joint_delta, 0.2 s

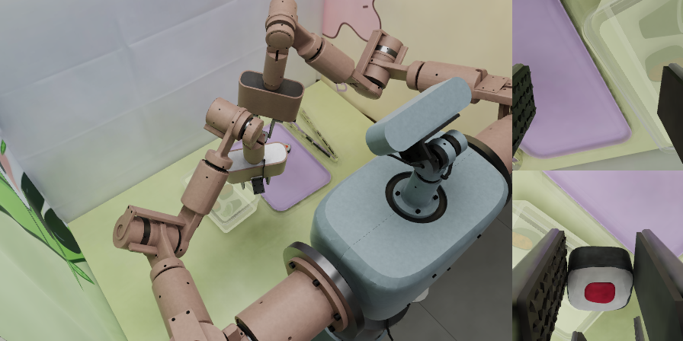R joints -21 101 55 -70 33 124 97, 466 -81 238, 11 2 -99, -77 -63 -10, 29. L joints 15 101 138 79 -51 -115 -43, 392 4 161, 21 -18 -96, 44 89 -7, 57. Camera -147 418 1180, 45 -35 -82, -61 -79 0

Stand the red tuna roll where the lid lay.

R500500500500500500500493 L487496476542521521609501
